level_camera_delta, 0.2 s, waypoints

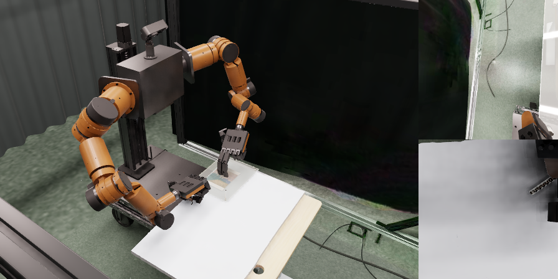R -70 1343 1429, 17 98 3, -97 17 -17, 10, tips -97 -83 139, -80 -90 135, -54 -104 134, -37 -90 42, -19 -109 34. L 130 1319 1742, 16 91 39, 25 35 -90, 151, tips -95 46 167, -185 204 101, -161 229 98, -37 91 43, -18 109 35. Camera 1351, 0 56 83, 100 0 0

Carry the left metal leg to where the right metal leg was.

R501500501499487499499t500500500i500500500m500500500r500500500l500500500 L500500500t501500500m500500500r500500500l500500500
